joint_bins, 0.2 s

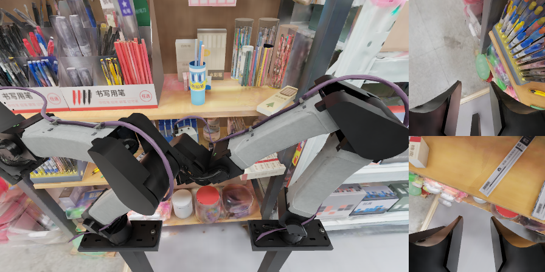R joints 76 80 36 -1 39 35, 166 64 81, 75 38 -55, 44 -90 -3, 37. L joints 70 48 38 -26 0 0, 92 484 167, 27 77 -58, 94 -34 0, 38. Camera -252 -4 561, 78 1 -63, 0 -100 -1

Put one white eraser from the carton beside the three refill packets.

done
